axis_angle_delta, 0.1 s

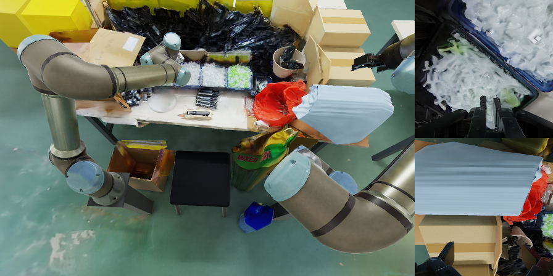R 378 -529 424, 48 3 -88, -1 100 3, 88. L 623 285 73, 17 30 -94, -74 -60 -32, 12. Camera -189 0 972, 44 3 -90, 5 -100 -1

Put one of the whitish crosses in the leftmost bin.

left rotation: 0.28 0.74 0.61 0.1; gripper: 3.3
